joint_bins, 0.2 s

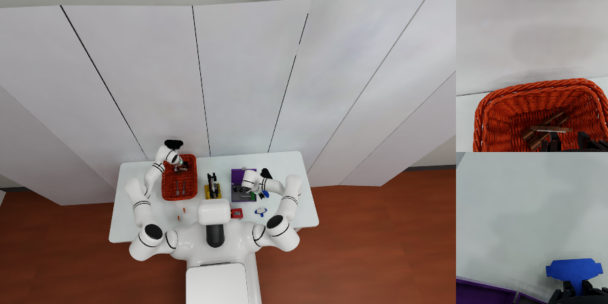R joints 49 92 -146 -88 46 88 140, 318 -267 45, 14 -32 -94, -95 -33 -3, 16. L joints -58 -91 119 56 -56 -70 -27, 501 193 118, 32 -4 -95, -12 -99 1, 30. Camera -178 -34 1420, 50 -3 -87, -7 -100 0

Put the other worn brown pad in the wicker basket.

116 102 164 113 167 109 103 0 128 137 128 155 112 113 159 121
